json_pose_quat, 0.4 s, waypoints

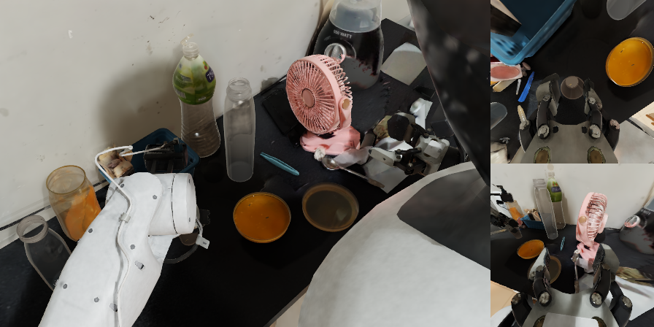R 288 -334 144, 97 26 -1, 26 -97 0, 85. L 432 22 58, 35 -35 -87, -64 -76 5, 42. Camera 32 237 717, 49 -44 -75, -67 -74 0
{"right": {"position": [0.288, -0.334, 0.144], "rotation": [0.092, -0.704, -0.093, -0.698], "gripper": 0.085}, "left": {"position": [0.432, 0.022, 0.058], "rotation": [0.111, 0.911, -0.325, 0.230], "gripper": 0.042}}

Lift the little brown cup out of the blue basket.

{"right": {"position": [0.288, -0.334, 0.145], "rotation": [0.093, -0.704, -0.094, -0.698], "gripper": 0.086}, "left": {"position": [0.434, 0.022, 0.048], "rotation": [0.110, 0.910, -0.324, 0.233], "gripper": 0.063}}
